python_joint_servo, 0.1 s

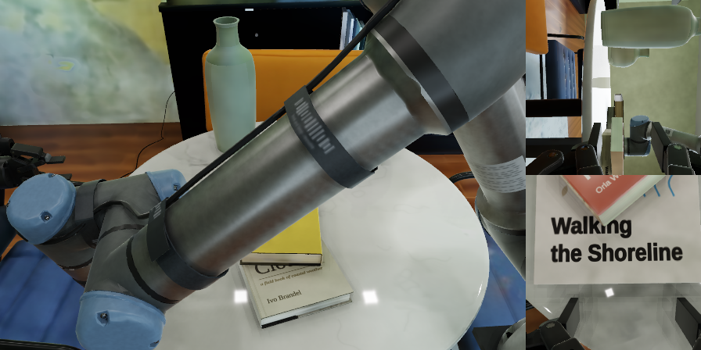R joints 4 -124 -95 -59 74 114, 167 143 16, 29 -12 -95, -35 -94 1, 83. L joints -58 -136 -100 -124 30 89, 524 373 48, 3 -100 0, 0 0 100, 45. Camera -297 -59 616, 80 -3 -60, -5 -100 -3
right.servo_j([0.063, -2.158, -1.659, -1.032, 1.285, 1.992])
right.gripper.move(0.083)
left.servo_j([-1.018, -2.368, -1.742, -2.162, 0.524, 1.553])
left.gripper.move(0.045)

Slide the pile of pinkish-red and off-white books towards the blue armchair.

right.servo_j([0.062, -2.154, -1.660, -1.030, 1.284, 1.992])
left.servo_j([-1.019, -2.368, -1.742, -2.163, 0.525, 1.553])
